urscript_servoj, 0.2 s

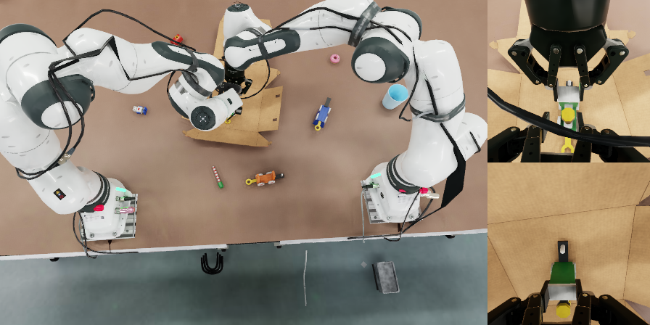R joints 34 45 20 -89 6 124 64, 367 38 62, -33 10 -94, -30 -96 0, 38. L joints -51 17 -8 -135 90 155 -123, 322 60 87, 56 -16 -81, -31 -95 -2, 41. Camera -255 16 1139, 31 0 -95, -6 -100 -1
servoj([0.5993, 0.7831, 0.3478, -1.5469, 0.1097, 2.1595, 1.1146]) # right
rq_move(147) # right
servoj([-0.8913, 0.2993, -0.1447, -2.3491, 1.5630, 2.7111, -2.1527]) # left
rq_move(139) # left

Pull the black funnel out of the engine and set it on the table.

rq_move(255) # right
servoj([-0.8866, 0.3634, -0.1365, -2.2972, 1.6086, 2.7311, -2.2014]) # left
